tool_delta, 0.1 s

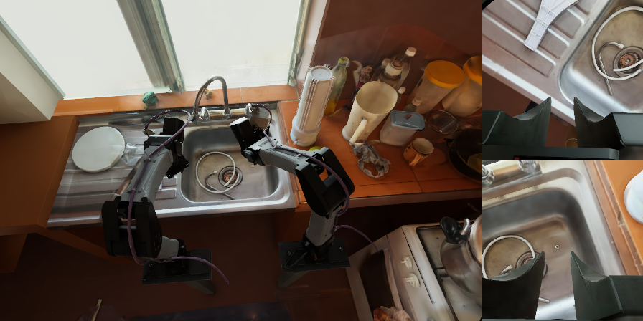R 44 810 581, 19 54 82, 97 1 -23, 34. L -250 793 434, -31 90 32, 78 5 62, 30. Camera 1085, -2 86 52, 100 2 0

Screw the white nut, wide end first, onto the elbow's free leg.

R460502529493496503497 L505499490497502497501
